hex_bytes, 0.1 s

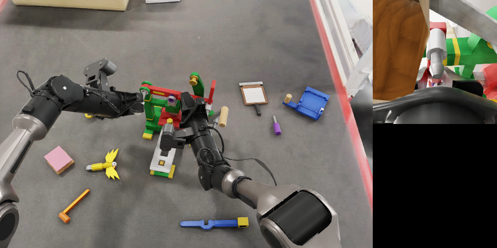R -3 630 501, -25 -2 97, -8 100 0, 22. L -126 613 459, 58 72 39, -81 56 17, 17. Camera 795, 0 83 56, 100 0 0

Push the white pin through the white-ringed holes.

800800800800800800FFF7E6801806800800800FFF
